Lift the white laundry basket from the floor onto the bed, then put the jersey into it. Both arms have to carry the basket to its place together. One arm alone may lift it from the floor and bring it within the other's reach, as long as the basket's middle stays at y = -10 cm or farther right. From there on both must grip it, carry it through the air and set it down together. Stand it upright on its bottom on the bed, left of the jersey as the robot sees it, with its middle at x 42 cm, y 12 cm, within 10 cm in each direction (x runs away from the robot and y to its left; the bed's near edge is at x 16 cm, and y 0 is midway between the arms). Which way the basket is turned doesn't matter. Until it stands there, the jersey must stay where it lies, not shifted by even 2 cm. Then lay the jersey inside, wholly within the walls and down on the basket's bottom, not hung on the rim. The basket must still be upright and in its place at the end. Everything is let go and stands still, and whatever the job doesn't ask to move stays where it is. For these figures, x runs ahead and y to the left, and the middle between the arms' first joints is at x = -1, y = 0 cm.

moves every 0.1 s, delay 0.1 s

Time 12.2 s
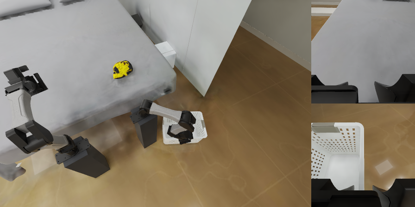C558 R567834358569572504505501400049 L329685386460565565585500552072

hold
R500500501500500500460
R500500500500500500460
R500500500500500500464
R500500499500501500485
R500500496498501500489
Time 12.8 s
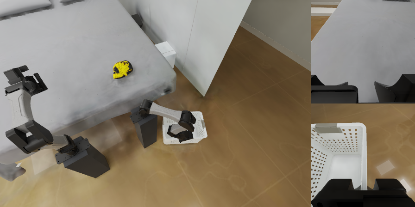C558 R567834359569572506506503400011 L329685386460565565585500552072

R500500496498501500489
R500500496498501500489
R500495497501501500490
R500491498503501501490
R501482499507501502490
R503474501511500502490
R504461502514500502490
R511449503518499500491
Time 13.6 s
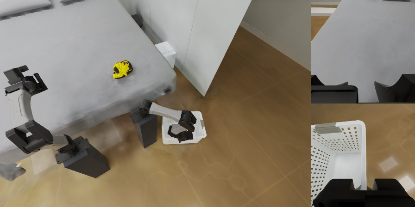C558 R564832360564576510504510401009 L329685386460565565585500552072

R526435504518498496491
R538427503517497492490
R538439505513497490490
R537444507511496489490
R530448508510496492490
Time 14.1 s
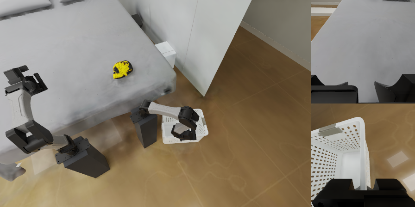C558 R565818361559578521505523403010 L329685386460565565585500552072

R522457509509497494490
R521465508508498492490
R519473507507498492490
R519474506507499492490
R520474506507499492490
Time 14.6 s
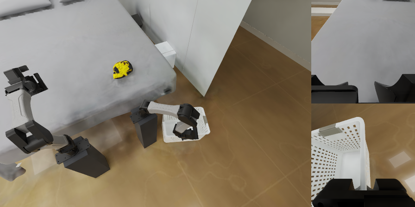C558 R566812361558578524506525403010 L329685386460565565585500552072

R520474506507499492490
R519475505507499492490
R517480504505499493490
R511488504504499496490
R502496503
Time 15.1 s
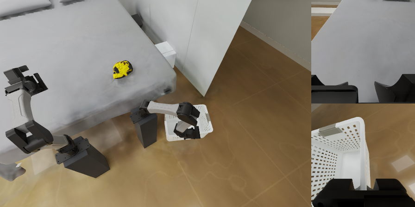C558 R571806362563573528508529405010 L329685386460565565585500552072

R497501503
R497502501
R497503500
R497503500
R498502500
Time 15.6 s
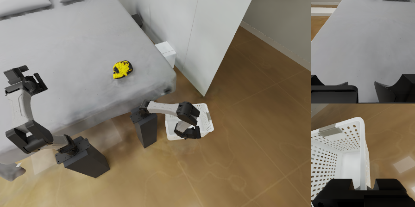C558 R572805363563572529509531405010 L329685386460565565585500552072

R499502500
R499502500
R499502499
R499502499
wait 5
R503489502500498500490
R507477504500497500490
R513462504500495499490
R523450504498494495490
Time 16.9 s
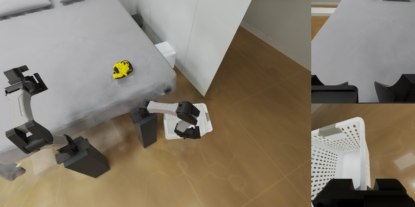C558 R569804364558575531507533406010 L329685386460565565585500552072

R528446504498493493490
R524447506498493493490
R517450508499493495490
R513451511500493497490
R510463510500494497490
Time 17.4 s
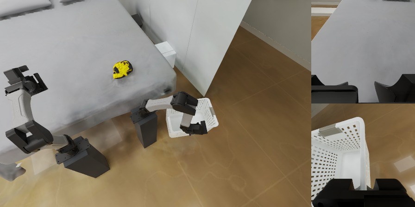C558 R576786365558574533513531406010 L329685386460565565585500552072

R512461510500494495490
R512458509499494496490
R512450510499493496490
R516458508499494494490
R519455506498494492490
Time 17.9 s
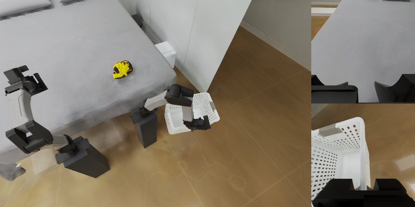C558 R576773369554576537517533407010 L329685386460565565585500552072

R518452507498494493490
R517446509498494494490
R520454507498495492490
R522452506498495491490
R518450506498495493490
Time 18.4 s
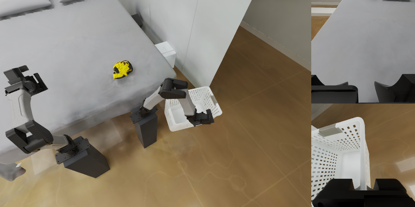C558 R578760372552576539522533408010 L329685386460565565585500552072

R514445510498494494490
R516453508498495492490
R518451508498495491490
R515449508498495492490
R511444511498494493490
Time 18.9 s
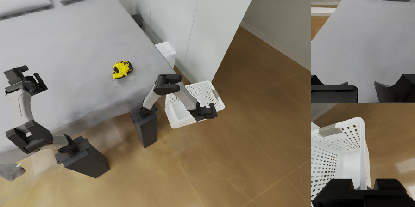C558 R579746375549577541525532409010 L329685386460565565585500552072

R513452509498494492490
R514451509498495491490
R511448510498495492490
R507444514498494493490
R509451512498494491490
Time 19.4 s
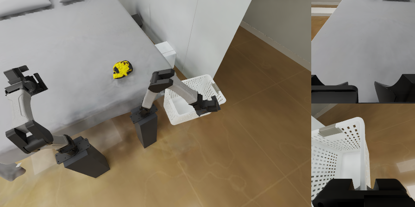C558 R577733380546578543529532410010 L329685386460565565585500552072

R510450511498494490490 L502499501
R506449512498495492490 L503497501
R502445516499494493490 L504495502
R506453513499495492490 L505495502501500499500
R505451513499495491490 L506492503
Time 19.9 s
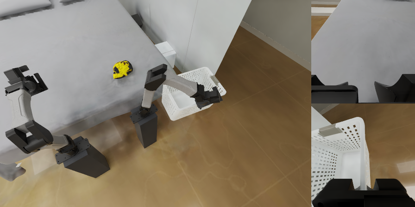C558 R576719385544578545535531412010 L329685386461565565585500552072

R501450515499495492490 L507490503501500499500
R496446519499494493490 L509488504502500499500
R500453516499494492490 L506490504
R500453516500494491490 L507491503501499498500
R496453517500494492490 L509489503
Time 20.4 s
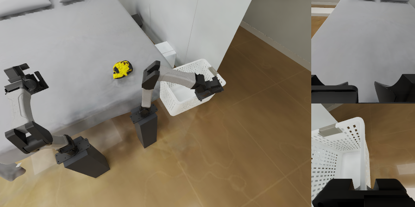C558 R573706391542578547540530414010 L332683387462565566586498551072

R490450522500493493490 L510486505502500498500
R494457518500494492490 L507489505
R494457519500495491490 L507491504
R490457521501495493490 L511490505501499498500
R484455525501494495490 L512488507501499498500
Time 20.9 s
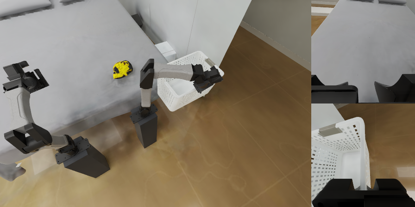C558 R569695398539578549547529417010 L336678388464564568586495550072

R488461521502495494490 L508491505
R488461521502495493490 L507492505500499498500
R485462522502494494490 L509492505500499497500
R479461527502493495490 L511490507500499497500
R485466522502494494490 L508492506
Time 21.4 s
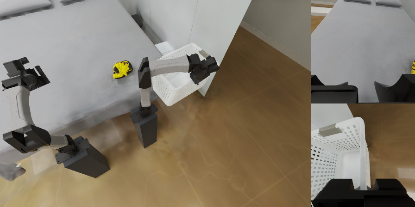C558 R561685406534578552554530421010 L340673389466564569587493549072

R484466522502495494490 L508492506501498498500
R480466523502494495490 L509493505500498497500
R475465526502493496490 L512491507500499497500
R481469521503494495490 L508493506
R480470521503494495490 L508493506500499498500
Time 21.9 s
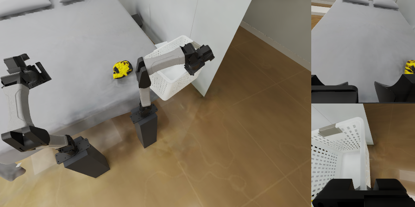C558 R553677416528578556562530427010 L345668390469563571587489548072

R477470522503494495490 L509493505500499497500
R471470526503492496490 L512490507501499497500
R478473520504494496490 L509493506
R477473519504494496490 L509493506
R474474520503493496490 L509494505499498497500
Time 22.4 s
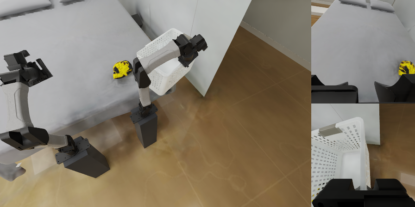C558 R543670425522577559569530434010 L349664392471562573587486547072

R468473524503491496490 L512491506500499497500
R475476519504493497490 L508493506
R475476517504494496490 L509493506
R472476518504493496490 L510494506500498498500
R465476521503491496490 L512492507500499497500
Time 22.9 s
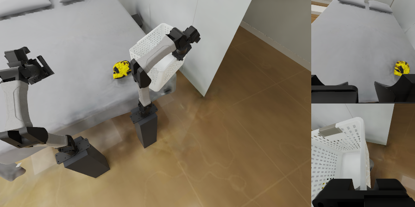C558 R533665434516577562576531443010 L354660393473562574587483546072

R472478516504493497490 L508494505
R472479514504493497490 L509494506500498498500
R470480514504493497490 L511494506500499498500
R464480517504491497490 L513492507500499497500
R471482513504493497490 L508495505
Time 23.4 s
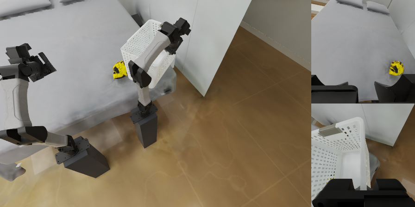C558 R520662441507577563583530454010 L358656394475561575587480545072

R470481510504493497490 L509495506500498498500
R468482510504492496490 L511495506500499498500
R462482511504490496490 L514493507501499497500
R471483508504492497490 L509495506
R470483505504493497490 L510495506
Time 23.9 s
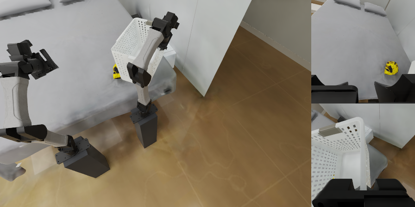C558 R505659447497577564590530467010 L363651395478560577587477543072

R468484506505492496490 L511495506499499498500
R461485507505490496490 L514494508500499497500
R471485505505492497490 L509496507
R471484502506492497490 L511497506
R469484501506491496490 L512497506500499498500
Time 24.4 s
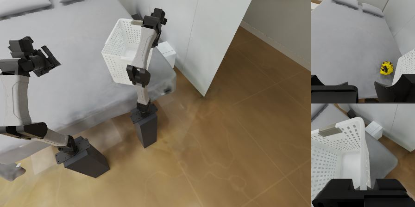C558 R491658450488577562594529481010 L368648397480560578587474542072

R461485500506489496490 L515495508
R470485500506492497490 L510498507500499498500
R471484497507492497490 L511498507
R469485495507491496490 L512498507499498497500
R464485493507488495490 L516497509500499497500
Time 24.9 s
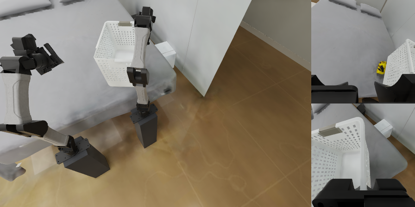C558 R476657449480578560596527497010 L374645398483559579587471541072

R473485495507491497490 L511499508
R475486492507492497490 L511500507
R473487489508491496490 L512500507499498498500
R466488485509488495490 L514500508
R465490481508487495490 L513501508499499498500
